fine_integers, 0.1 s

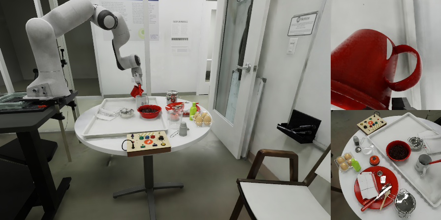R 493 368 115, 13 -39 -91, 16 91 -37, 7. Camera 441 -1025 441, 18 92 -35, 98 -19 0
49264,36750,11530,2053,29174,-5837,741

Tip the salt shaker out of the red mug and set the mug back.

46244,36329,11449,241,30424,-5121,0
